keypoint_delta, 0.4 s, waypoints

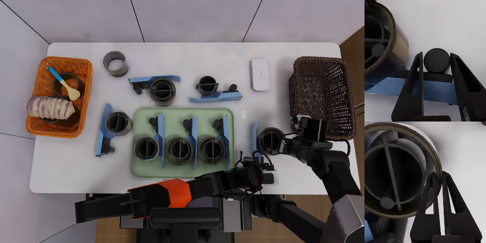R 355 787 81, 4 96 28, 99 0 -14, 5. L 284 794 -6, 82 55 17, 10 16 -98, 27. Camera 847, -1 98 20, 100 1 0

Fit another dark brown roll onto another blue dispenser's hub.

R501502500486500503516499498 L500500500497496526502504474
